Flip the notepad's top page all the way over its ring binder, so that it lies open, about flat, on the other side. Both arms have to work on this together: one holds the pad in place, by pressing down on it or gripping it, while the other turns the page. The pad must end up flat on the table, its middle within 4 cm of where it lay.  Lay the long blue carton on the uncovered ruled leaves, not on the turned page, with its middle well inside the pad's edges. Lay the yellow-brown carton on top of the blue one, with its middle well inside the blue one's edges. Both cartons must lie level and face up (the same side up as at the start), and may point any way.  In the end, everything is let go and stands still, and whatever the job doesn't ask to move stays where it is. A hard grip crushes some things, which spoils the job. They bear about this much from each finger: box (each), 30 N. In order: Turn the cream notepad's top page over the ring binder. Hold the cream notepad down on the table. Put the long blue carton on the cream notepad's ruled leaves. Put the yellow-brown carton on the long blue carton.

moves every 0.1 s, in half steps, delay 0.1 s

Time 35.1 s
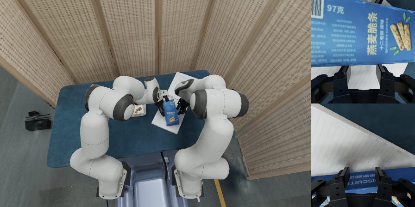C560 R544780390463591481514485402042e561633326 L515779384532590471516465408042e452641329

R517490498 L490488504
R533484500 L477484502
R540464499 L466464499
R547446498 L458444498
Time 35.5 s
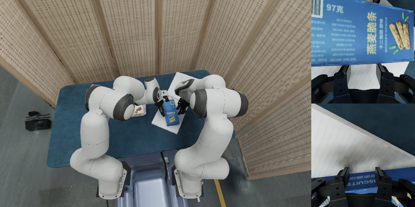C560 R545780392463591482513486402042e562633326 L515779384532590471516465408042e451640328

R523426490499502501493 L441424501504506496493
R496410481500506500493 L426412500504514496493
R440404471500516497495 L389412504507522496495
R391406462499524496500 L355420509510530496500
